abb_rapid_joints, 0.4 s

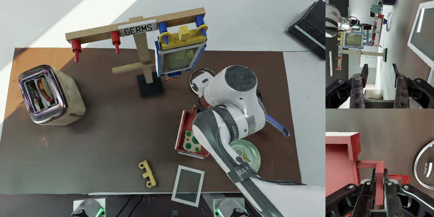R joints 19 14 1 -104 1 117 -55, 573 -177 132, -4 0 -100, 97 -23 -4, 12. L joints -88 14 -28 -136 80 82 -69, 109 -62 127, 99 -12 -7, -9 -10 -99, 46. Camera 470 4 763, 15 -2 -99, 0 -100 2
T_ROB_R: MoveAbsJ [19.1,13.7,1.0,-103.9,0.6,116.8,-55.4], vmax, fine, tool0;
T_ROB_R: g_MoveTo 12.4;
T_ROB_L: MoveAbsJ [-87.5,14.3,-27.6,-136.4,80.1,81.6,-68.5], vmax, fine, tool0;
T_ROB_L: g_MoveTo 46.0;

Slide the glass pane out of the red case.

T_ROB_R: g_MoveTo 0.0;
T_ROB_L: MoveAbsJ [-83.8,1.8,-27.4,-143.6,72.8,87.6,-72.2], vmax, fine, tool0;
T_ROB_L: g_MoveTo 45.9;
